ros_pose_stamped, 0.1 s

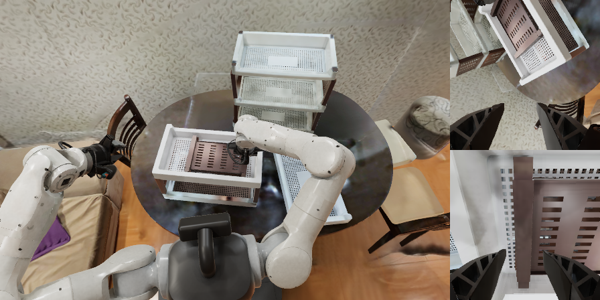R 482 -172 294, 26 -6 -96, 22 98 0, 41. L 369 268 548, 62 -33 -71, -43 61 -67, 37. Camera -152 -41 1256, 56 -4 -82, -10 -99 -2
right_pose: {position: {x: 0.4816, y: -0.1715, z: 0.2939}, orientation: {x: 0.108, y: 0.985, z: -0.015, w: 0.132}}
right_gripper: {position: 0.0409}
left_pose: {position: {x: 0.3685, y: 0.2679, z: 0.5477}, orientation: {x: -0.331, y: 0.863, z: -0.290, w: 0.250}}
left_gripper: {position: 0.0368}

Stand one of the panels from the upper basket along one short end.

right_pose: {position: {x: 0.4858, y: -0.1727, z: 0.2654}, orientation: {x: 0.107, y: 0.986, z: -0.016, w: 0.128}}
right_gripper: {position: 0.0404}
left_pose: {position: {x: 0.3685, y: 0.2679, z: 0.5478}, orientation: {x: -0.331, y: 0.863, z: -0.290, w: 0.249}}
left_gripper: {position: 0.0383}
